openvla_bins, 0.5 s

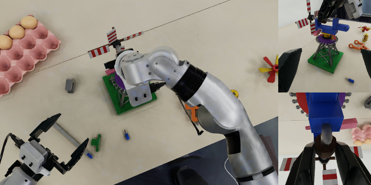R -37 -75 693, -19 -20 96, -93 36 -11, 24. L -150 82 637, 64 -72 27, 77 62 -18, 81. Camera 829, 0 -28 -96

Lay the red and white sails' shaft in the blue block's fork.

130 132 128 128 128 128 0 128 128 128 128 128 128 255
